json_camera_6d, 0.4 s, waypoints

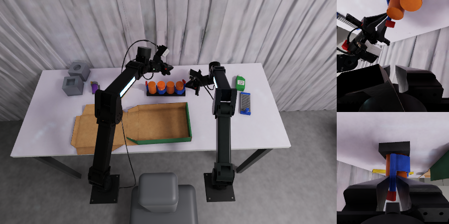R 110 -158 1167, -82 13 55, -18 86 -47, 11. L 14 -235 1038, 78 -12 61, -57 -54 62, 10. Camera 1004, -2 -50 -87
{"right": {"position": [0.110, -0.158, 1.167], "rotation": [0.541, 0.488, 0.685, -0.177, 0.862, -0.474], "gripper": 0.011}, "left": {"position": [0.014, -0.235, 1.038], "rotation": [-0.257, 0.832, 0.492, -0.572, -0.541, 0.617], "gripper": 0.010}}

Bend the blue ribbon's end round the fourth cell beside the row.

{"right": {"position": [0.110, -0.150, 1.173], "rotation": [0.551, 0.498, 0.670, -0.169, 0.853, -0.494], "gripper": 0.000}, "left": {"position": [0.034, -0.217, 1.079], "rotation": [-0.222, 0.848, 0.482, -0.583, -0.511, 0.632], "gripper": 0.008}}
